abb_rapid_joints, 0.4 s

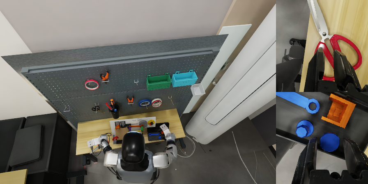R joints -24 -30 12 35 -1 39 38, 266 -244 31, 29 14 -95, 47 -88 1, 35. L joints -14 2 42 3 -62 25 79, 169 319 56, -7 35 -93, 98 21 1, 16. Camera -149 -17 1328, 57 2 -82, 4 -100 0
T_ROB_R: MoveAbsJ [-23.8,-29.8,12.1,35.4,-1.1,38.7,38.1], vmax, fine, tool0;
T_ROB_R: g_MoveTo 35.1;
T_ROB_L: MoveAbsJ [-14.2,1.9,42.2,3.0,-62.2,24.8,78.8], vmax, fine, tool0;
T_ROB_L: g_MoveTo 15.9;

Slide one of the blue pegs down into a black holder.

T_ROB_R: MoveAbsJ [-23.8,-29.5,12.6,35.2,-1.2,38.7,38.0], vmax, fine, tool0;
T_ROB_R: g_MoveTo 13.8;
T_ROB_L: MoveAbsJ [-14.3,2.0,42.2,3.2,-62.4,25.0,78.8], vmax, fine, tool0;
T_ROB_L: g_MoveTo 25.8;
